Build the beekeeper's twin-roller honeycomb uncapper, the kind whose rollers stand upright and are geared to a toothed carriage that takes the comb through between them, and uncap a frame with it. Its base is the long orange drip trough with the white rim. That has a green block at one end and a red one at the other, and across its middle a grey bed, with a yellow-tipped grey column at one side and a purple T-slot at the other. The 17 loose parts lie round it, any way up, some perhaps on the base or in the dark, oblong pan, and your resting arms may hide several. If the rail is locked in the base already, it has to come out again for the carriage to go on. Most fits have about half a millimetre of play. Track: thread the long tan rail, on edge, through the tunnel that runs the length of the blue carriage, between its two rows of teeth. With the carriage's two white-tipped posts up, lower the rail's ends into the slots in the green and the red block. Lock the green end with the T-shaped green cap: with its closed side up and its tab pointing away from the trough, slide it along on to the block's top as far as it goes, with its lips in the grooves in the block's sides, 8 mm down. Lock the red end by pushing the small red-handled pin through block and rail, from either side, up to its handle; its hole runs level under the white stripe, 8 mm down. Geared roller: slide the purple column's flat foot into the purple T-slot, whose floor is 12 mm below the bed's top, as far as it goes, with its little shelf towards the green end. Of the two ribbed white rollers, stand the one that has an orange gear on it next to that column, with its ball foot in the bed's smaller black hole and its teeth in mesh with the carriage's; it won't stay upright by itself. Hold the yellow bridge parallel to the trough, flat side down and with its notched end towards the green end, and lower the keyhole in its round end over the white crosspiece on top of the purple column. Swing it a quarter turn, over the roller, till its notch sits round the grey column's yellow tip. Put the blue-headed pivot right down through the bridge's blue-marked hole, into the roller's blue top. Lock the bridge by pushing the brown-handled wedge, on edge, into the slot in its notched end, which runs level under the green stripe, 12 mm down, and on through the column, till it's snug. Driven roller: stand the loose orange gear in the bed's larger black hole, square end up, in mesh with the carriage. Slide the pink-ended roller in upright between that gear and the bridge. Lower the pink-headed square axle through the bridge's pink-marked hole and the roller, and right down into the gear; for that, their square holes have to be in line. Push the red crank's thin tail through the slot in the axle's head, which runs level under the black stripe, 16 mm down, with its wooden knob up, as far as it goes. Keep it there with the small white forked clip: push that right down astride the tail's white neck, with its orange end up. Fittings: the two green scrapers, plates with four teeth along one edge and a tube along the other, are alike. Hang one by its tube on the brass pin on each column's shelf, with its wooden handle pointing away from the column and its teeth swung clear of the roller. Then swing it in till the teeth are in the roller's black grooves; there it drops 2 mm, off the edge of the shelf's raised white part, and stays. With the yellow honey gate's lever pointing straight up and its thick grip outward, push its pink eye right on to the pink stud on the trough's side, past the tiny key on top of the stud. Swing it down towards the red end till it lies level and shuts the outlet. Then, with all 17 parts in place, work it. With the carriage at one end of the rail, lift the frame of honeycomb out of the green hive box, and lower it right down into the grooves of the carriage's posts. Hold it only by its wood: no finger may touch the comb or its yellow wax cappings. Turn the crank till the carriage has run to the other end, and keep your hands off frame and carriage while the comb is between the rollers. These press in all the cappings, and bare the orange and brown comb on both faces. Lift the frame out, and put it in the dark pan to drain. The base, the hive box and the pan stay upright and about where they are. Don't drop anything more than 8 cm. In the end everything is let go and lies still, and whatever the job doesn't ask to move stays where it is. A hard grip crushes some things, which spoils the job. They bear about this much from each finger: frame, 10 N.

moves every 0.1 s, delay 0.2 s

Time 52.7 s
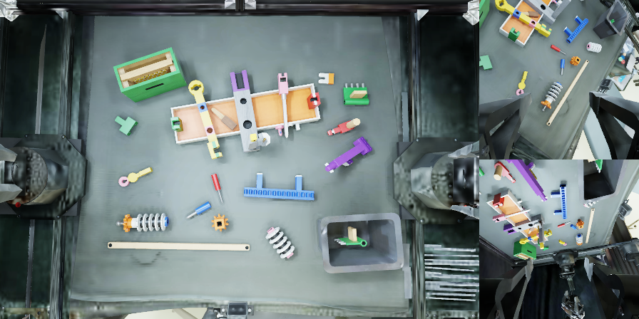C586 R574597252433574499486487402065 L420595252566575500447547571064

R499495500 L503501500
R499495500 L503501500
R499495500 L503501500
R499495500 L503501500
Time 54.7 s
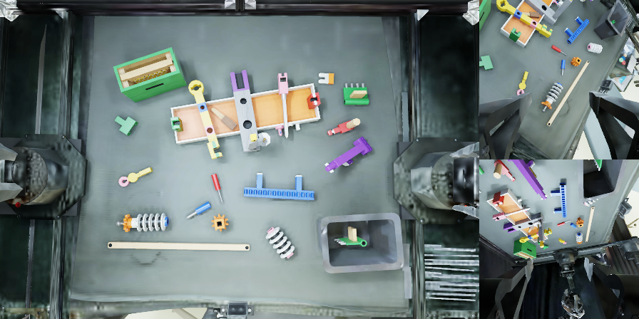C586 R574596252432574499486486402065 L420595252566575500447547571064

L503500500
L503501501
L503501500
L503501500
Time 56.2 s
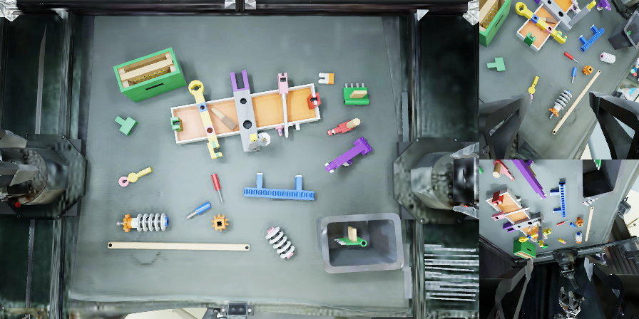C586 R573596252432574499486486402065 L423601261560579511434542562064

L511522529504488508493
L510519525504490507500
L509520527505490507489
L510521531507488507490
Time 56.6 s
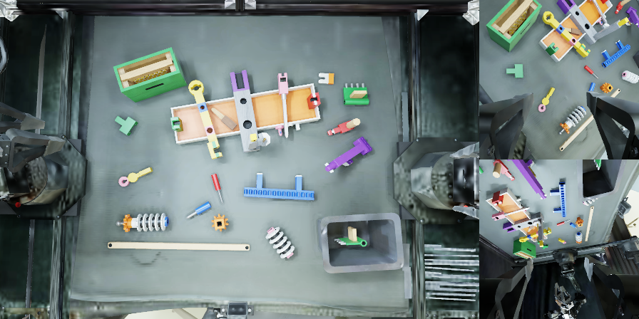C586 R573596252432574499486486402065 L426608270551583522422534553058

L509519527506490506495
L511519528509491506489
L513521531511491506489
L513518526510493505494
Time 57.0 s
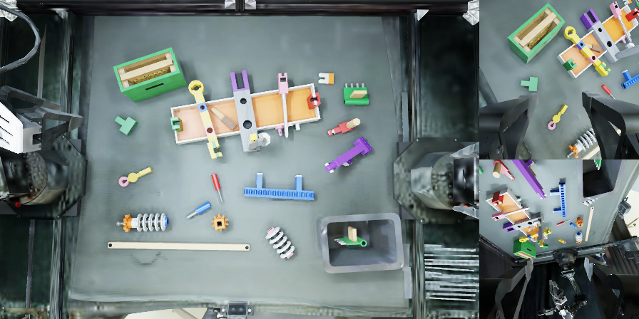C586 R573596252432574499486486402065 L428614279542584535414525544044

L516518525512495504488
L519520527515495503488
L517516522513497503493
L522518517514501503486
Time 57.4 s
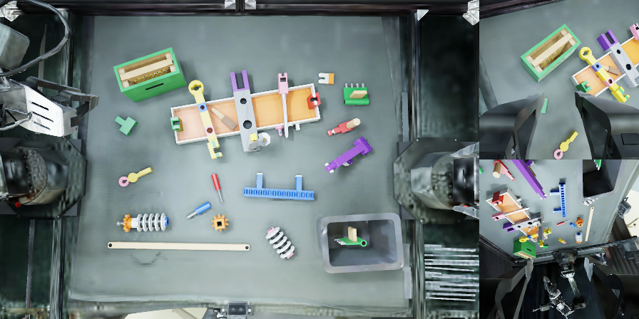C586 R573596252432574499486486402065 L433621289534579550409516537028

L527520516516504502487
L525517511513505501493
L527517504512508501495
L529521499512510500495
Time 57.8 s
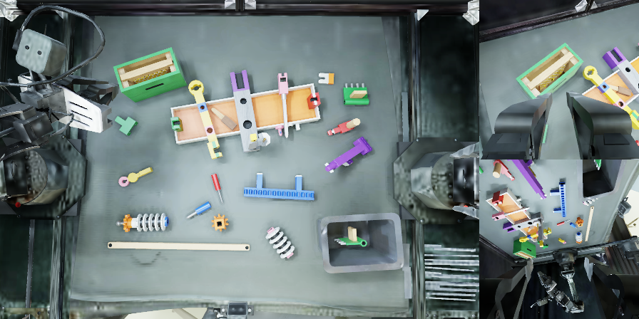C586 R573596252432574499486486402065 L441628294534571562409509541015

L527520496511511500500
L525521491509513501500
L524525487507514502500
L524524484506514502500
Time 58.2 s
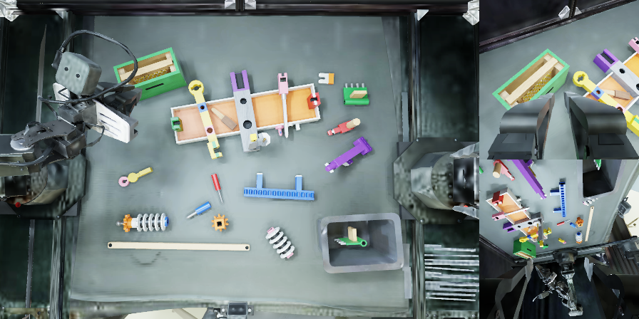C586 R573596252432574499486486402065 L450635293542563565414505551009

L519527483504514503500
L513527483503513503500
L510524484502511503500
L508520487502509503500
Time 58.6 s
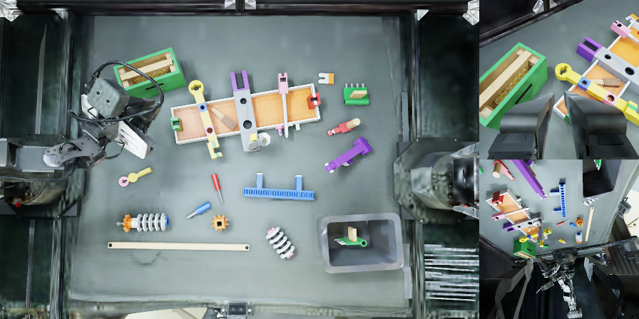C586 R573596252432574499486486402065 L456644287551562560423501564009

L505512492501506503500
L502511495501504502500
L501511497501502502500
L500512497501502502500
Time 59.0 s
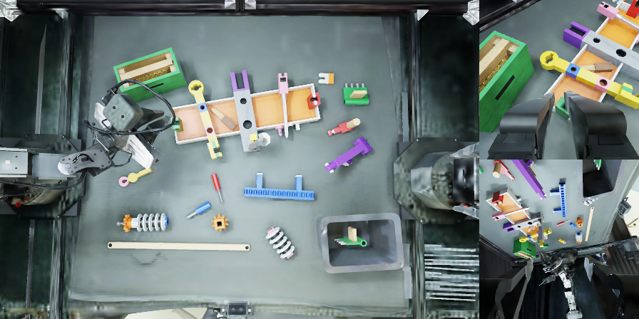C586 R573596252432574499486486402065 L458650284554563556428499570009

L501510497
L501509497501502502500
L500506498
L500506499
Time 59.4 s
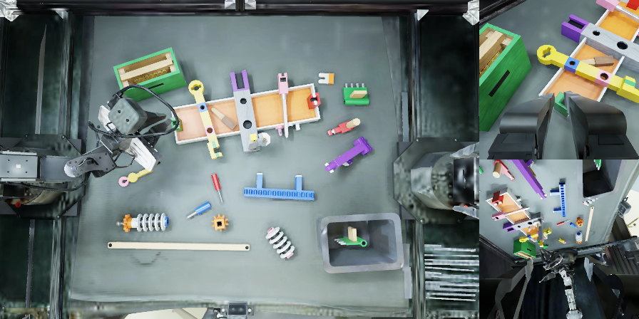C586 R573596252432574499486486402065 L458653283554564556429498571009

L500506500
L500507500
L500505500
L500503500
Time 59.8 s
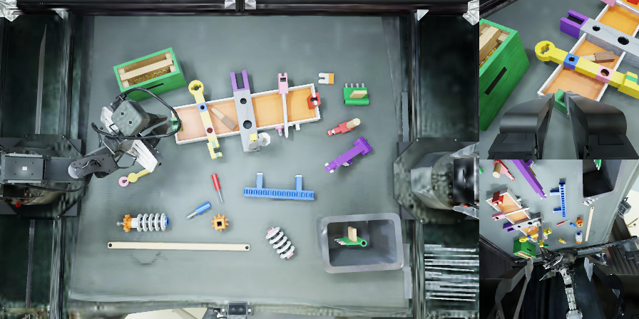C586 R573596252432574499486486402065 L458655283554564555430497571009

hold
hold
hold
hold
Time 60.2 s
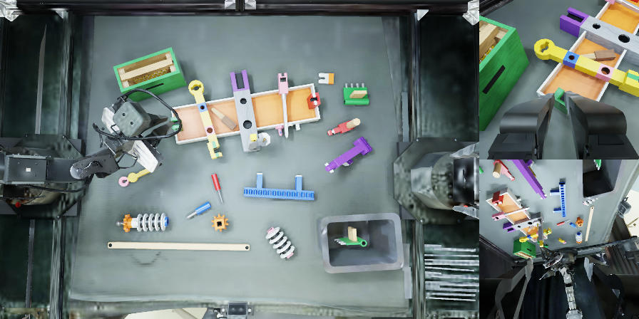C586 R573596252432574499486486402065 L458656283553564555430497571009

hold
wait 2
L502502500
L504504500
L505503501
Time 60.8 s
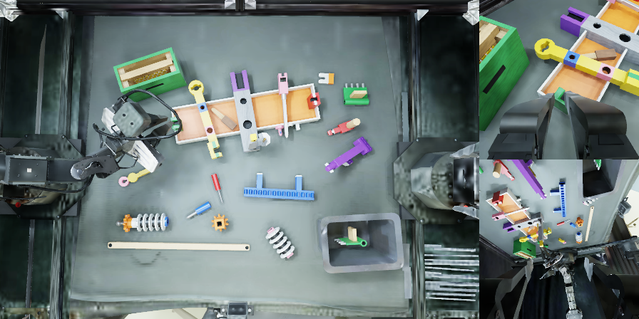C586 R573596252432574499486486402065 L458657283553564556430496571009

L506502501
L507501501
L508501501
L507501501
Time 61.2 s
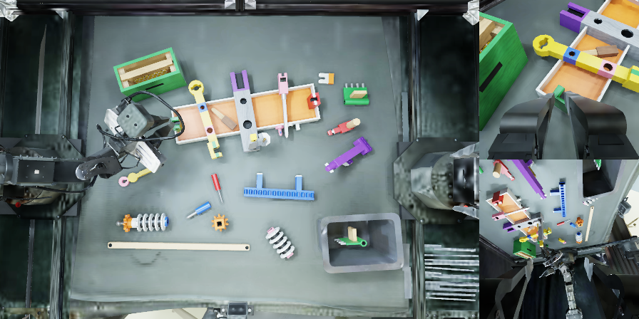C586 R573596252432574499486486402065 L458659283553565555430496571009

L506501501
L505502502
L504502502
L503503502
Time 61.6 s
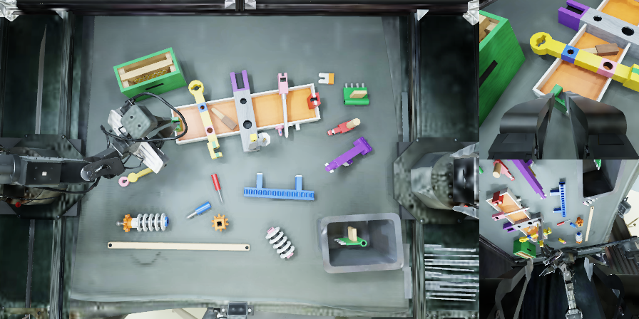C586 R573596252432574499486486402065 L459661283553564555430496571009

L500500500
L500500500
L499500501
hold
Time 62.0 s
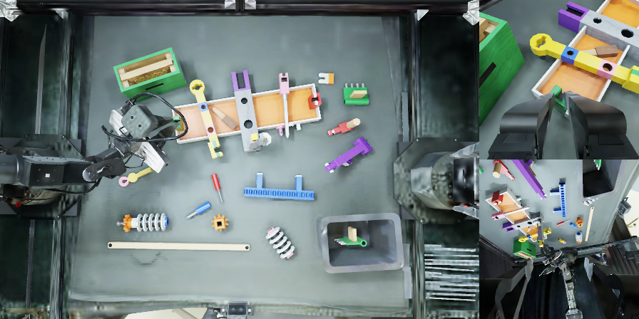C586 R573596252432574499486486402065 L460660283554563556430496571009

R488509500502496498500 L499485500
R476517500503492497500 L499469501
R480515501502494497500 L502472500
R478519504501495497488 L502470506499494495500
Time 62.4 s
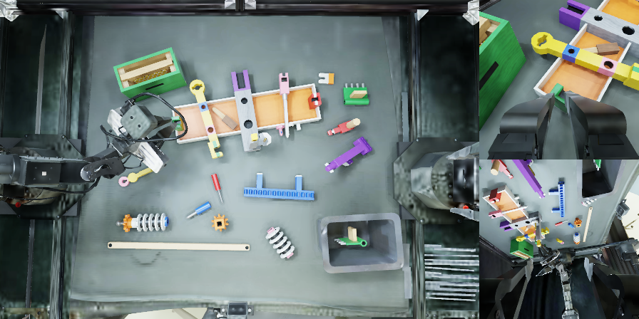C586 R570597251433574497492489401065 L459657283552564556431493572009

R474522504501493497488 L499467513499491494500
R469527507500493497493 L498460517500489493500
R478520506500495498500 L499470513499492494500
R480520509499496500484 L493471515498490495500
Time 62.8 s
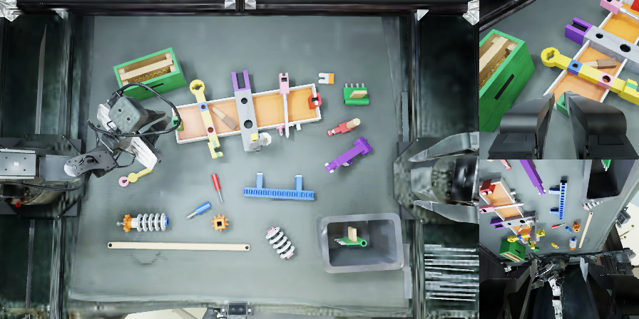C586 R560604253436577493501491400053 L458648285551562559426497567009

R478522513499496501484 L487470517497489497500
R474526518499497501491 L484465520497486496500
R482519512 L490473515497489496500
R485518514499499502486 L487476510495491497508
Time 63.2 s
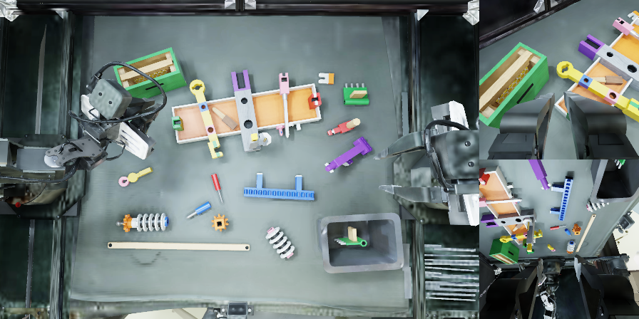C586 R551611258437577490507492401038 L453639290545563564418500557009

R484521519499499503486 L482474507493491498508
R481524526499501503492 L477471508492489498500
R488518519499502502500 L485477506494492498500
R491517519499502503487 L485479501492494498505
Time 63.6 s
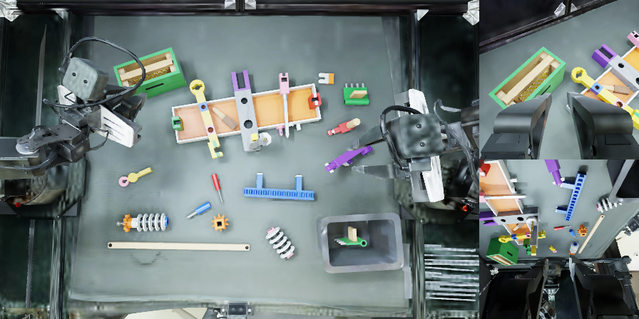C586 R544618264436576488509493401025 L447632293538567564412504548016

R491520523500502504487 L483478495490496498505
R490524530500504504493 L479475493488496498500
R494517521499504503500 L487481496491497498500
R497517522500505502500 L489481492491499497506
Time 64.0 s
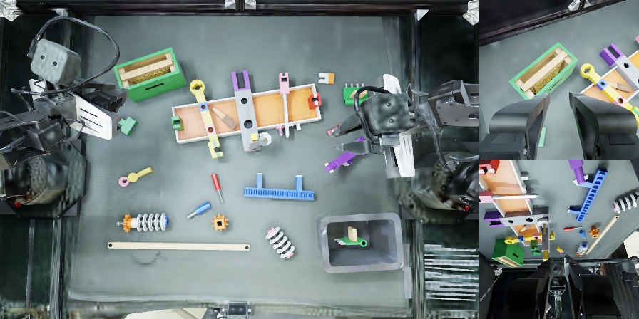C586 R540626273434574490509494401012 L440626291534574558410508542021

R499520525501505502500 L489480485490502497506
R499524531502506503500 L487476482488503496500
R501517522501505503500 L492481488492502496500
R504517522501506502500 L494481486492503495500
